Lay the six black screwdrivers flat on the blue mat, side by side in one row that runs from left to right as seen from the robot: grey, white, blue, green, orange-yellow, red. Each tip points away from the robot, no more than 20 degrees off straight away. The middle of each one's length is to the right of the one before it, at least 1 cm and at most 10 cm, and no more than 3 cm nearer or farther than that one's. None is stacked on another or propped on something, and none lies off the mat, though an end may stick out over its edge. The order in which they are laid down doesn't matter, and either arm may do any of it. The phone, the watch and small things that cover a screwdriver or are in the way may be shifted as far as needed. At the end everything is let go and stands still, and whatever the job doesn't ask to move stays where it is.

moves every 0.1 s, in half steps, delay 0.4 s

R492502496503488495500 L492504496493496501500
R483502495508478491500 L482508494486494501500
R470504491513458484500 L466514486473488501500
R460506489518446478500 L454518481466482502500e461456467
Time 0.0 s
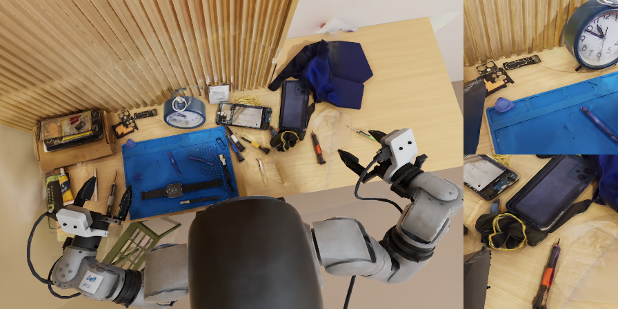C581 R568630280457560567586504552080e580624215 L432631256521524595598497479080e458640194

R456508487520438471500e504476476 L441522475460476501500e455448467
R452508485522434470500e511472481 L441522475460476499500
R449506485521432472500 L440522477458476498500
R447504486524430476500 L436526472456474500500
R451508483523432474500 L438524471457474501500
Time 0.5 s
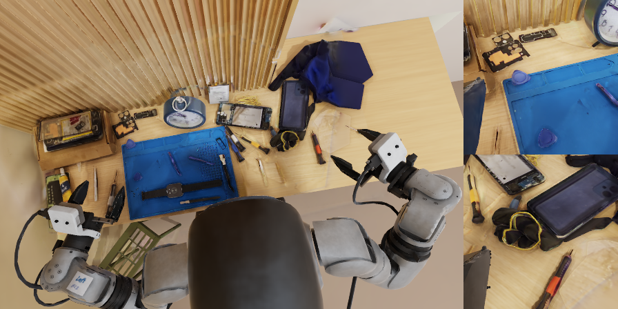C581 R561631277444560558566489575080e579624213 L425634253512544589599496489080e452635191

R453510484523432471500e524472520 L441524471460474501500
R453510484520432471500e529462523 L446518474464478500500
R452510482521432472500 L453516476470480501500
R456506487521442478500 L461510480478482502500
R463508486516448479500e519468533 L469508484484486503500
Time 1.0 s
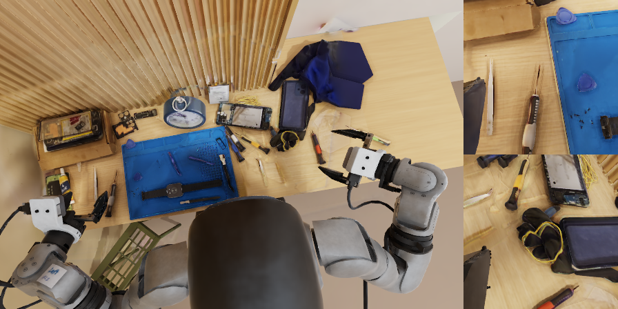C581 R550632274432564536517466593080e582620215 L414639249500570572600495505080e442624189

R473508489512460483500e520460525 L478502489490490503500
R480504491510470490500 L485498491495494504500
R487500497506486498500 L489496493
R494500499504494499500 L489494496
L489494496
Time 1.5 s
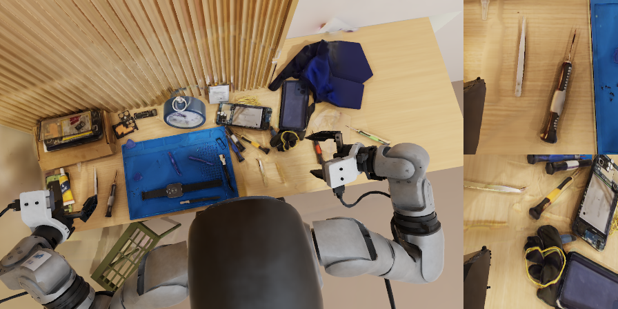C581 R542635271435574515469456584080e586614221 L408642246495581559599496515080e437618191

Re503490500 L489494496
Re503490500 L492494499
L494496499
R500496503 L497496500
R500496503
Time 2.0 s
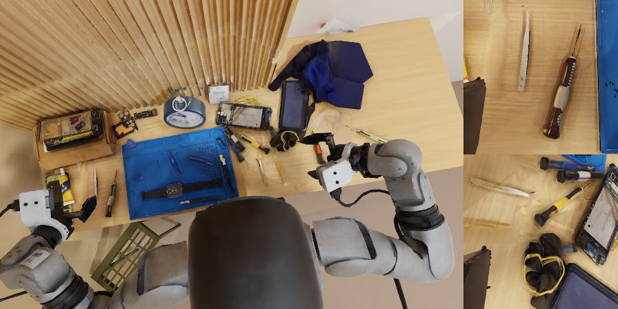C581 R540635270435575513464454581080e587611222 L407642245493581558599497516080e437618191

R500496503
hold
hold
hold
L506526495499510498460
